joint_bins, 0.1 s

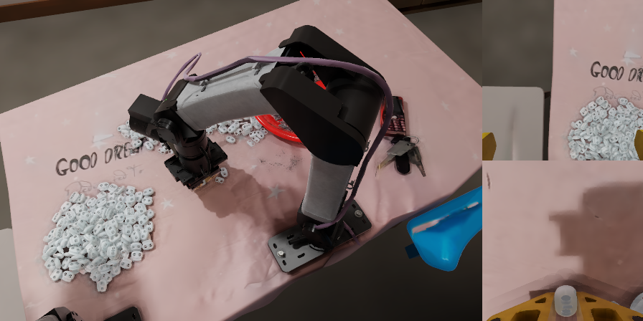R joints 38 95 53 -49 0 27, 204 -69 15, -2 -2 -100, 19 -98 1, 12. L joints 12 78 99 -83 6 11, 282 272 305, 49 0 -87, 0 -100 0, 94. Camera -120 0 699, 42 -21 -88, -44 -90 0

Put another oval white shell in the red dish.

128 128 128 129 128 128 15 128 128 128 128 128 128 255
